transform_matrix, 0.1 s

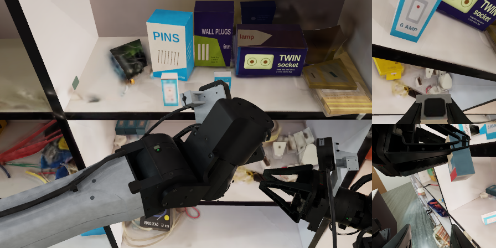R 237 -108 272, 32 94 6, 90 -29 -33, 35. L 303 -51 326, 86 -28 -43, -4 -87 49, 20. Camera -80 1 728, 70 7 -71, 7 -100 -3
right matrix: 0.297 0.899 0.322 0.237 -0.158 -0.287 0.945 -0.108 0.942 -0.331 0.057 0.272; gripper: 0.035
left matrix: 0.516 -0.035 0.856 0.303 0.407 -0.869 -0.281 -0.051 0.754 0.493 -0.434 0.326; gripper: 0.020

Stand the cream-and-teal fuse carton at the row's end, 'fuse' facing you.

right matrix: 0.290 0.902 0.319 0.232 -0.156 -0.285 0.946 -0.113 0.944 -0.324 0.058 0.274; gripper: 0.036
left matrix: 0.335 0.008 0.942 0.324 0.144 -0.989 -0.043 -0.053 0.931 0.150 -0.333 0.362; gripper: 0.000
